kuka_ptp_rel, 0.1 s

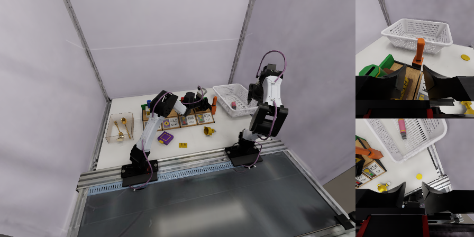R joints -33 57 68 -67 -3 -5, 179 -416 229, 49 -26 -83, -46 -89 0, 50. L joints -48 135 84 50 24 -1, 377 -211 109, 31 -95 -4, -95 -32 3, 50. Camera -432 176 756, 72 -14 -68, -19 -98 0

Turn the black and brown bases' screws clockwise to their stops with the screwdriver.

R: GRIP(50.3)
L: PTP_REL {A1 -0.03, A2 -0.04, A3 -0.13, A4 -0.03, A5 -0.13, A6 -0.01}
L: GRIP(49.9)
